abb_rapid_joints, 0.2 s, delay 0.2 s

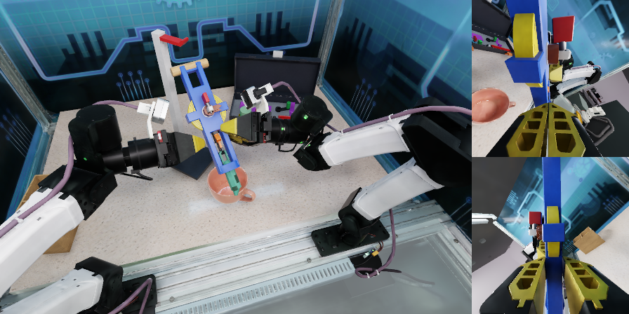R joints 35 73 25 69 -49 67, 193 -15 303, 6 97 23, 64 14 -75, 22. L joints -33 48 38 0 50 -40, 159 45 306, 11 -99 -13, -66 -17 73, 0. Camera -225 73 694, 64 -17 -75, -26 -96 0
T_ROB_R: MoveAbsJ [35.5,73.4,25.4,68.8,-49.1,66.9], vmax, fine, tool0;
T_ROB_R: g_MoveTo 21.9;
T_ROB_L: MoveAbsJ [-33.2,48.4,38.1,0.3,49.7,-40.5], vmax, fine, tool0;
T_ROB_L: g_MoveTo 0.0;

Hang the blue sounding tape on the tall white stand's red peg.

T_ROB_R: MoveAbsJ [35.2,73.5,25.5,70.8,-48.9,67.1], vmax, fine, tool0;
T_ROB_R: g_MoveTo 0.0;
T_ROB_L: MoveAbsJ [-32.2,48.3,37.9,-0.1,49.9,-39.1], vmax, fine, tool0;
